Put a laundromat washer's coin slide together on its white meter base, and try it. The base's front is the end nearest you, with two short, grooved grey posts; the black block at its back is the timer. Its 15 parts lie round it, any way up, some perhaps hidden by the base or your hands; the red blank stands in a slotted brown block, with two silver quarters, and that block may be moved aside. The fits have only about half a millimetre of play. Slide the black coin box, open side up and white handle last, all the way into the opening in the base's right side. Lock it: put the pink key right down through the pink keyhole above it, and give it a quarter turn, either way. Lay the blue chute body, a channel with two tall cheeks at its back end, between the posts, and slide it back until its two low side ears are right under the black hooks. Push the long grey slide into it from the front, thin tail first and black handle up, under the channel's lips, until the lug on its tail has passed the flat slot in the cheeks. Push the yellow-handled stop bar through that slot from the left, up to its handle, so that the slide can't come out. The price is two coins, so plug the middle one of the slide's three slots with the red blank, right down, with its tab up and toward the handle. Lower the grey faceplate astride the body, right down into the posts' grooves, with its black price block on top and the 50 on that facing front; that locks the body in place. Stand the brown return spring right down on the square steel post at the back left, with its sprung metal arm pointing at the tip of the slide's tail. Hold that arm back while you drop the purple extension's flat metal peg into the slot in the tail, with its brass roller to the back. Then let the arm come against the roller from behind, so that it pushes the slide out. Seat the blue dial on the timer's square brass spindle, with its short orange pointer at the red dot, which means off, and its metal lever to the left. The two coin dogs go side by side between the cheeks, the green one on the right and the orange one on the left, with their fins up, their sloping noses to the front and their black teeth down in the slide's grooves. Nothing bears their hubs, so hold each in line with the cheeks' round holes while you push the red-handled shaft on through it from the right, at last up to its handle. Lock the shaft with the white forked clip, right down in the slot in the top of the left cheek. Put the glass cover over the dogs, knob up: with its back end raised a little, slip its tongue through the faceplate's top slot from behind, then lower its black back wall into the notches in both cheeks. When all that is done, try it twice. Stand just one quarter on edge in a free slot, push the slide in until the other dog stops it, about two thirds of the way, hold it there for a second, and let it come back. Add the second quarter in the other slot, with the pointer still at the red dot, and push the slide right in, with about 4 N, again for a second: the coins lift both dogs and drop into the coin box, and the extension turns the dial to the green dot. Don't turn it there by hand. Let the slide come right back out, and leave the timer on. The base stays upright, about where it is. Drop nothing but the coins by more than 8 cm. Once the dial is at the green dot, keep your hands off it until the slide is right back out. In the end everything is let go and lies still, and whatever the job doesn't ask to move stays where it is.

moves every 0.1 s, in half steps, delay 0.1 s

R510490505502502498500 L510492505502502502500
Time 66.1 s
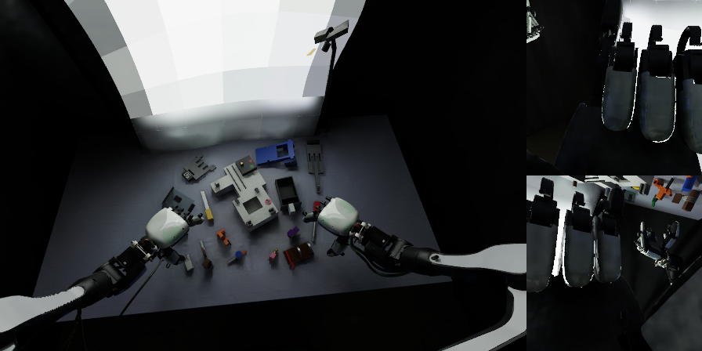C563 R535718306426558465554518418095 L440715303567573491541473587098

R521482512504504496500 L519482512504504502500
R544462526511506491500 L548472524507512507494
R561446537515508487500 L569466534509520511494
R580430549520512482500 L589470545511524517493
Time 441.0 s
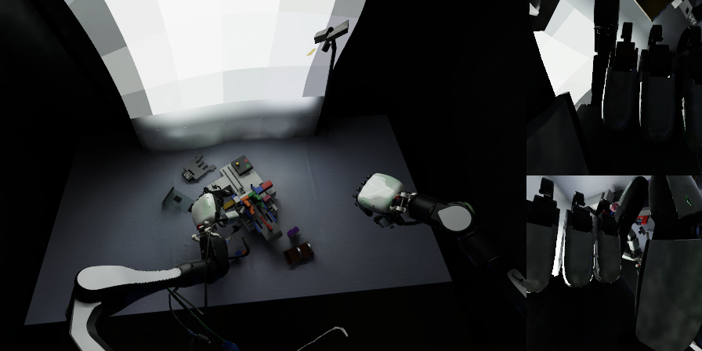C563 R568694310460581457561488421006 L468721333573516567433495574051

L495480461496506498500
L520502472492510495500
L548518472491514493500
L557522471491516493500
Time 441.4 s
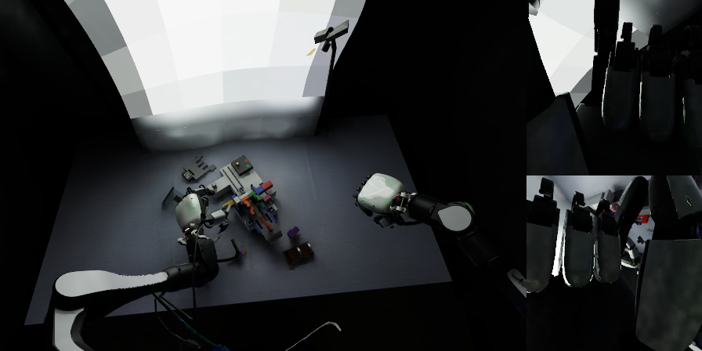C563 R568694310460581457561488421006 L458714332567516572429489569051

L556522473491516493500
L554524472491516493500
L542516479492512495500
L523508488496506498500
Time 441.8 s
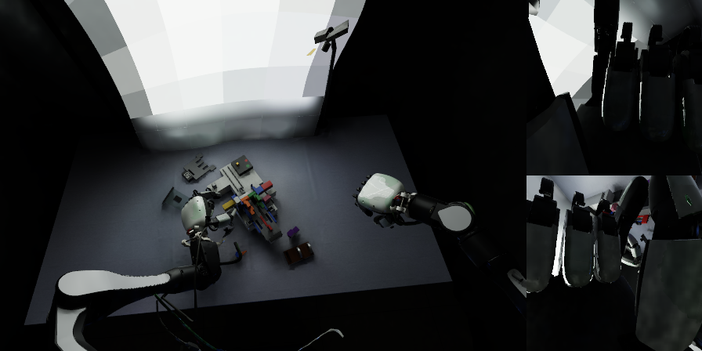C563 R568694310460581457561488421006 L464717329572516567433494574051

L510502495
L504502498
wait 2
L509478511502504496500
L518454522507508493500
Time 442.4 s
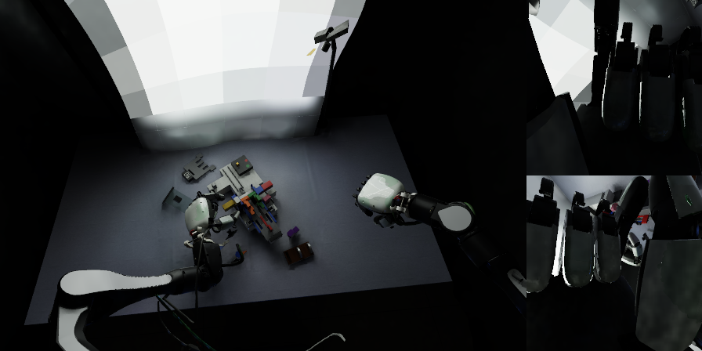C563 R568694310460581457561488421006 L466717329574516566434496575051

L527422534513516489500
L527408540515520489500
L524396544517524489500
L522392546517526489500
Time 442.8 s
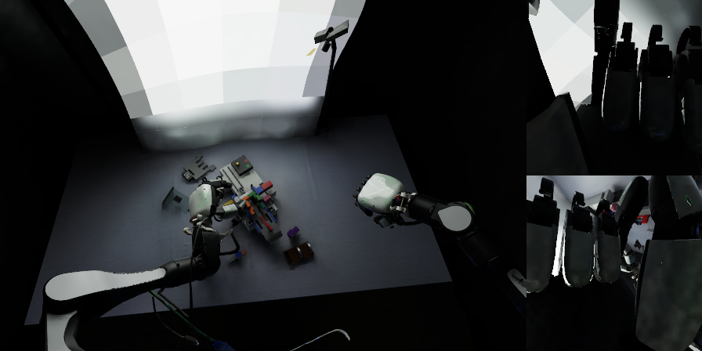C563 R568694310460581457561488421006 L473701336583504556444493583051

L518392544517532491500
L514394543515538493500
L495414540506542500500
L477430538500544506500
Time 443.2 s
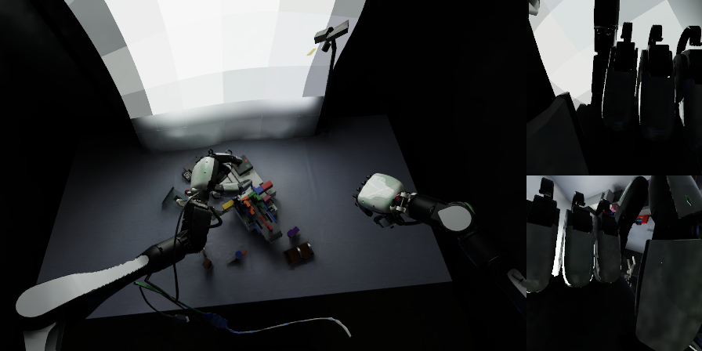C563 R568694310460581457561488421006 L479682342594495535465489593051

L443472535485536517500
L417504533474526528500
L407540526463514533500
L408566520459510533500
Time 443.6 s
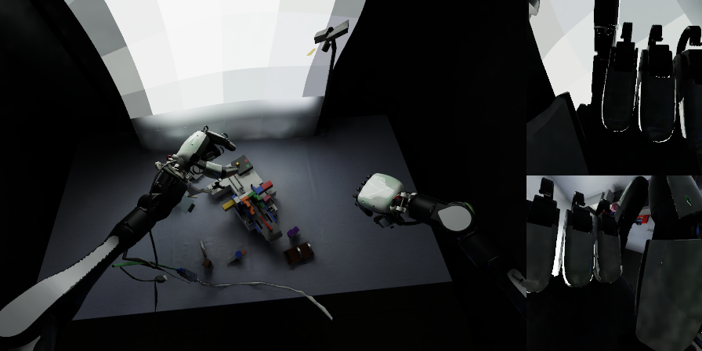C563 R568694310460581457561488421006 L467679349599513510490500599051

L449540510470500518500
L463548507474494522505
L477542506484494525505
L449576512474490542500
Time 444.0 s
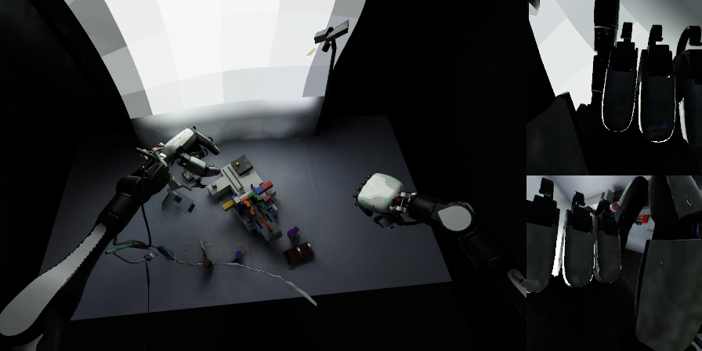C563 R568694310460581457561488421006 L459685350598520508489517598051

L422604520469482556500
L418610521467478557500
L423598528475474556500
L431590532481468555500
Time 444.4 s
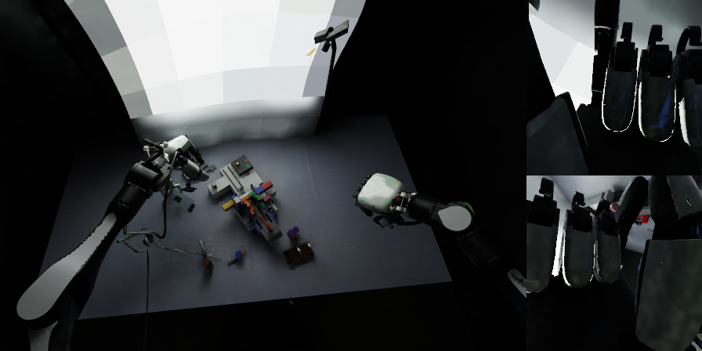C563 R568694310460581457561488421006 L443705354581556515464530588052

L431584538493466556500
L430582542500466554500
L432588543507470555500
L440592543514470551500
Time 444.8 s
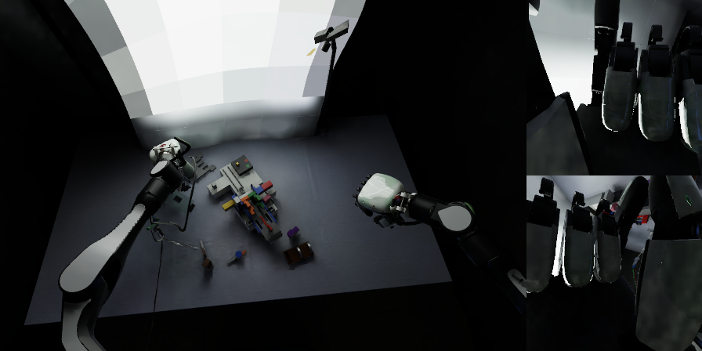C563 R568694310460581457561488421006 L429719361555578530437515577052

L472562522507486533500
L503526506499498512500
L512502505
L502496504
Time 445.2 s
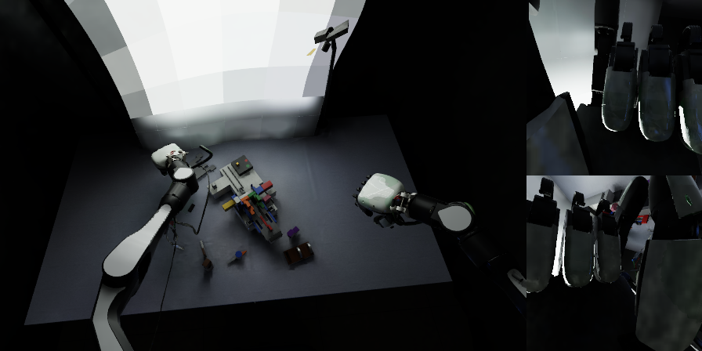C563 R568694310460581457561488421006 L424729364537585537429500571052

hold
hold
hold
L500510500
L502522500
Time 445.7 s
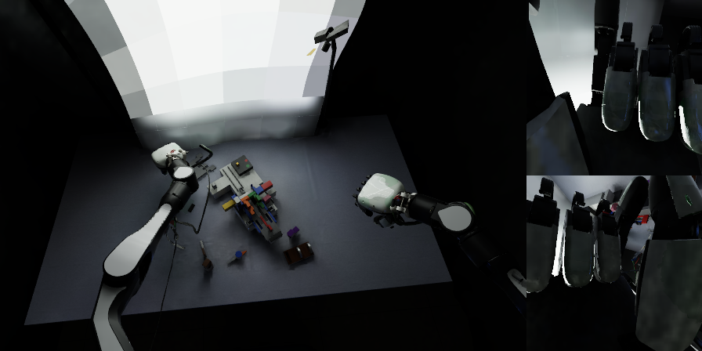C563 R568694310460581457561488421006 L424729365537585538429500570052

L502538500
L508550501
L510546501
L510536501
